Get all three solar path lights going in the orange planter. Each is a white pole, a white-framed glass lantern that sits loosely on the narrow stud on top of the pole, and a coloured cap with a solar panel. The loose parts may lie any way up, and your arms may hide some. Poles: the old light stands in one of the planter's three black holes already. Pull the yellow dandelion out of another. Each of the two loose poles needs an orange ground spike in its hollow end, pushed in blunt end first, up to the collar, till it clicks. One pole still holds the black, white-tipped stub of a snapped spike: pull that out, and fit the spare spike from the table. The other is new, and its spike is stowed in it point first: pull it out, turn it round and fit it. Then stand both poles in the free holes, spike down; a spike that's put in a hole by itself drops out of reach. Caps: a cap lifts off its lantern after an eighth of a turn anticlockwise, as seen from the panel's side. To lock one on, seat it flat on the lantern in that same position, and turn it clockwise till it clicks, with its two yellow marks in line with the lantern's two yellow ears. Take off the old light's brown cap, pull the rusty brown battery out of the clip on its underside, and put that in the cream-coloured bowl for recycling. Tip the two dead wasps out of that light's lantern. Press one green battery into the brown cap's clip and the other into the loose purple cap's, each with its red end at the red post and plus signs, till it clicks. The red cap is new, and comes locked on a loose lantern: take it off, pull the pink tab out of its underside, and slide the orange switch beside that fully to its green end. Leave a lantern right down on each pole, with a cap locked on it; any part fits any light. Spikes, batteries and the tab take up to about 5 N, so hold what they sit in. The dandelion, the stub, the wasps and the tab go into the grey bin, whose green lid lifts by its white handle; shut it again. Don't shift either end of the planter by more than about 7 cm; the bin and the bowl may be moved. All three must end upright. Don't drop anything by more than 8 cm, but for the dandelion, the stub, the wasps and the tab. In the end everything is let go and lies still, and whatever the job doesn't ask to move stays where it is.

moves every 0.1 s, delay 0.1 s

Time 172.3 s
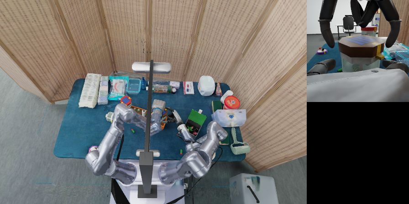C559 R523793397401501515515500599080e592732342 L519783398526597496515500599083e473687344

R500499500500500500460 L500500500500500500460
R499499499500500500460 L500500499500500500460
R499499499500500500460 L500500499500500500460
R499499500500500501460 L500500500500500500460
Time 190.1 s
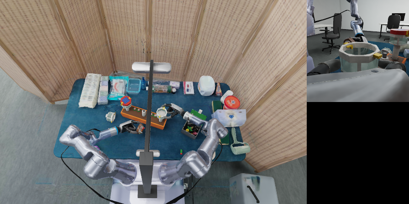C559 R523790400408503462462499592069e591728344 L480801373593476471537543582073e397733337

R500506500
R500506500
R500504500
hold
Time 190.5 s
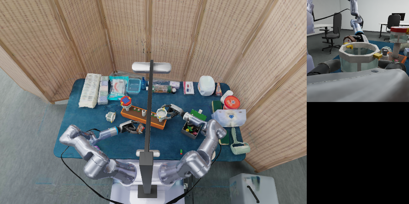C559 R523793400408503462462499593069e590731343 L480801373593476471537543582073e397733337

hold
hold
R500501500499500500531
R500500500499500500531
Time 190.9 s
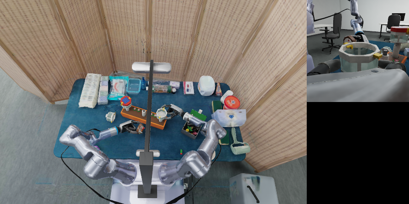C559 R523793400407503462462499593069e590731343 L480801373593476471537543582073e397733337

R500500500500500499523
R500500500500500499506
hold
hold
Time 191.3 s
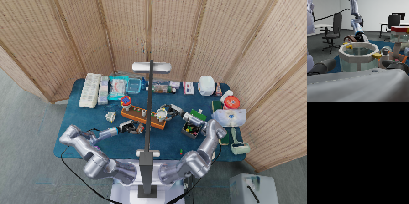C559 R523793399408503462462499593087e590730343 L480801373593476471537543582073e397733337

hold
R510496505
R520492509
R529480508497503502500
R532470502492505504500
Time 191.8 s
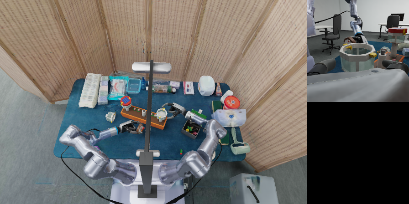C559 R528790402407501463463501593087e591728343 L480801373593476471537543582073e397733337

R531463497489508506500
R527461494487509507500
R524463492485510508500
R523465493486510507500
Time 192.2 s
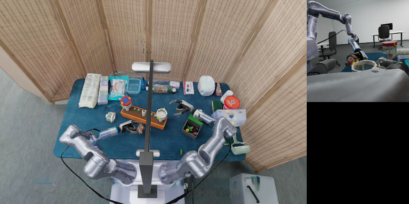C559 R540774401404486475473514595087e597714340 L480801373593476471537543582073e397733337

R516474490485509506500
R510481488485509505500
R500491484484508504500
R495498483483508503500
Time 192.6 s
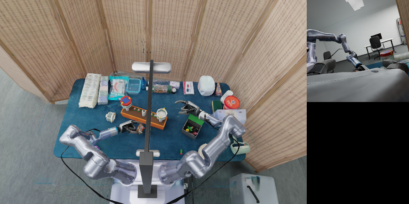C559 R545764396404474492484533593087e600699335 L480801373593476471537543582073e397733337

R489506480482507502500
R485511479482506502500
R483514478481506502500
R483515478482507502500
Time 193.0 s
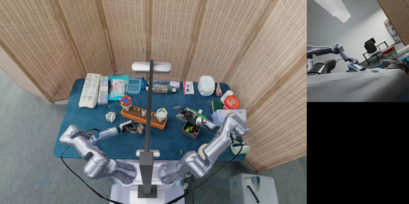C559 R541766389405470507490552585087e598691332 L480801373593476471537543582073e397733337

R482515478482507501500
R482515478481506502500
R482514478482506502500
R482515477482506501500
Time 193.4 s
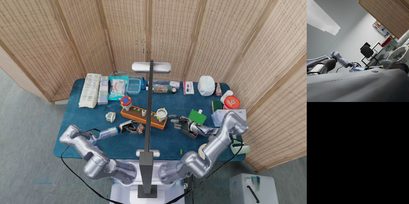C559 R533773379408472526496574567087e595686333 L480801373593476471537543582073e397733337

R482514478481507502500
R483514478482507502500
R482515478482506502500
R481516477481506502500
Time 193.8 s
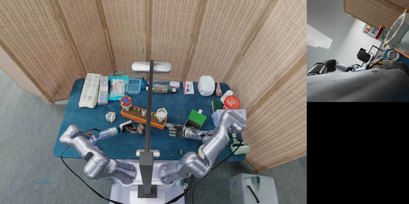C559 R526778371412478541499589546087e592684335 L480801373593476471537543582073e397733337

R476517481484505500500
R472518484487503499500
R482512491492502500500
R482511497497500498500
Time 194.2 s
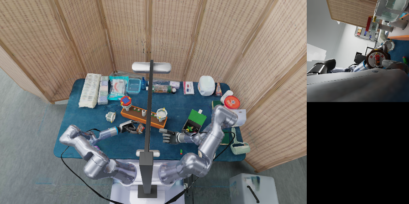C559 R516785364414487550501596527087e584686342 L480801373593476471537543582073e397733337

R476514501499499496500
R472515501500498496500
R475515503501498495500
R479513506502498495500
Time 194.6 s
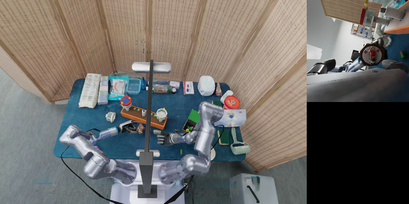C559 R508790363413491549504597525087e572688350 L480801373593476471537543582073e397733337

R480511506503497496500
R483510505502497496500
R485508504502498497500
R490505502
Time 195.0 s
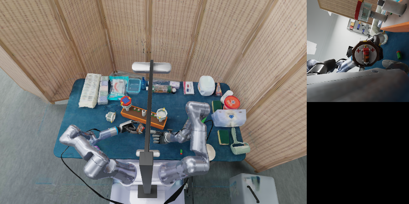C559 R500795366411496545510595528087e557690354 L480801373593476471537543582073e397733337

R492504501501499499500
R492504503
R494502502
R495502502501499499500
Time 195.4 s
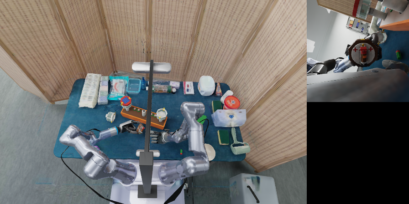C559 R497797366410497544512595529087e552691354 L480801373593476471537543582073e397733337

R494503502
R493503502501499498500
R493503501
R493503501501498499500
